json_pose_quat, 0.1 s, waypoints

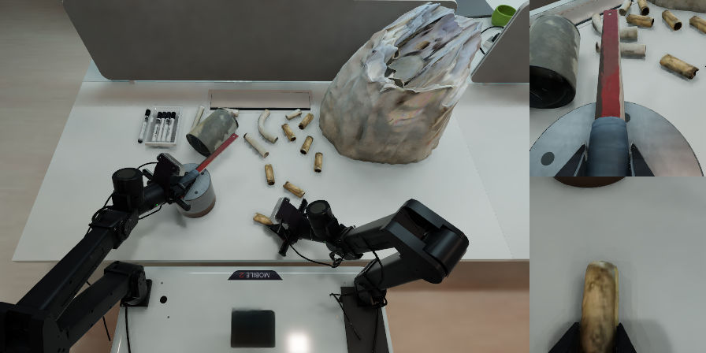R 192 -53 19, 37 78 -51, 90 -43 0, 22. L 273 178 134, 69 -58 -44, -64 -77 0, 26. Camera -158 -18 879, 51 -1 -86, 0 -100 1
{"right": {"position": [0.192, -0.053, 0.019], "rotation": [0.264, -0.736, -0.464, -0.416], "gripper": 0.022}, "left": {"position": [0.273, 0.178, 0.134], "rotation": [0.183, 0.797, -0.288, 0.499], "gripper": 0.026}}

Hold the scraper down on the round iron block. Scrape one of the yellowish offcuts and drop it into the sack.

{"right": {"position": [0.191, -0.052, 0.020], "rotation": [0.266, -0.734, -0.467, -0.415], "gripper": 0.000}, "left": {"rotation": [0.182, 0.796, -0.287, 0.500], "gripper": 0.000}}
